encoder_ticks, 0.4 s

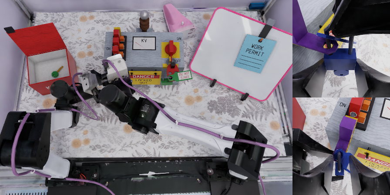R joints 65 109 87 -8 44 20, 318 118 217, 89 28 -35, 30 -95 1, 27. L joints -4 99 26 74 68 -2, 317 125 141, 30 -95 1, -95 -30 1, 42. Camera 22 27 893, 31 -1 -95, -3 -100 0
2783,3286,3041,1961,2543,2279,27,1998,3178,2347,2894,2823,2029,42

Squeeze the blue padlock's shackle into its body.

2787,3288,3031,1974,2544,2283,26,1998,3178,2347,2894,2823,2029,30
